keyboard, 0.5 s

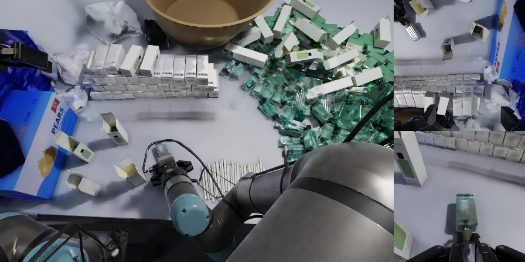R -109 727 219, -28 76 59, 91 2 41, 15. L -349 354 314, 2 90 44, -100 0 5, 88. Camera 756, -2 90 43, 100 2 0

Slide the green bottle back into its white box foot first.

R> r29 w1 k17 e12 j6 x15
